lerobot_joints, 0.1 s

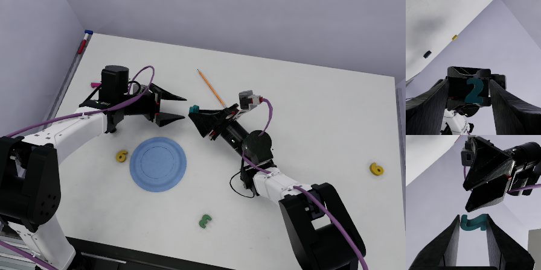R joints 31 131 69 71 -23 47, 451 73 135, 58 81 12, -64 35 68, 35. L joints -4 119 75 -1 50 -93, 469 127 114, 42 -80 -44, 73 0 69, 48. Camera 145 1 779, 36 7 -93, 19 -98 0
{"right_j1.pos": 31.1, "right_j2.pos": 130.9, "right_j3.pos": 68.5, "right_j4.pos": 70.9, "right_j5.pos": -23.3, "right_j6.pos": 47.4, "right_grip.pos": 37, "left_j1.pos": -3.7, "left_j2.pos": 118.9, "left_j3.pos": 75.3, "left_j4.pos": -1.1, "left_j5.pos": 50.4, "left_j6.pos": -93.0, "left_grip.pos": 52}

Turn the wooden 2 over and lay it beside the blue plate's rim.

{"right_j1.pos": 31.1, "right_j2.pos": 130.7, "right_j3.pos": 68.4, "right_j4.pos": 70.3, "right_j5.pos": -23.6, "right_j6.pos": 47.1, "right_grip.pos": 0, "left_j1.pos": -3.7, "left_j2.pos": 118.9, "left_j3.pos": 75.3, "left_j4.pos": -1.0, "left_j5.pos": 50.4, "left_j6.pos": -93.1, "left_grip.pos": 52}
